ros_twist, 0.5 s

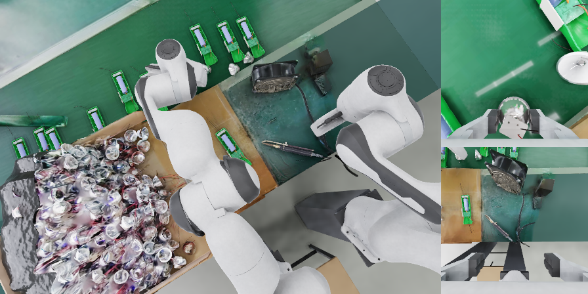R 325 -205 296, -3 0 -100, -1 -100 0, 78. L 739 106 21, 0 1 -100, -63 -77 -1, 38. Camera 295 186 1248, 13 -7 -99, -51 -86 -1

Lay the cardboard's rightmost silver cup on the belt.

right_twist: {linear: {x: 0.000, y: 0.000, z: 0.000}, angular: {x: 0.00, y: 0.00, z: 0.00}}
right_gripper: {position: 0.078}
left_twist: {linear: {x: 0.000, y: -0.001, z: -0.001}, angular: {x: 0.00, y: 0.00, z: 0.00}}
left_gripper: {position: 0.033}
